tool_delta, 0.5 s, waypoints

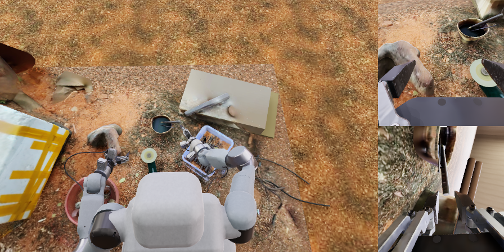R -26 1457 611, -51 32 80, -34 -93 16, 27. L -376 1340 422, 20 60 78, 97 1 -25, 101. Camera 1569, 1 92 39, 100 -1 0

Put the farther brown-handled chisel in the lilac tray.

R496500549500501497501
